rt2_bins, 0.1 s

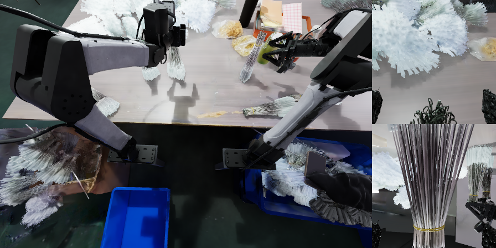R 439 -323 175, 44 81 -38, -88 48 0, 89. L 486 93 225, 96 -11 -27, -11 -99 1, 90. Camera -73 -1 560, 37 4 -93, 5 -100 -2

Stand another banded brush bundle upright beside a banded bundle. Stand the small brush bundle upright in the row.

0 123 121 131 124 129 125 12 129 128 138 127 130 129 10
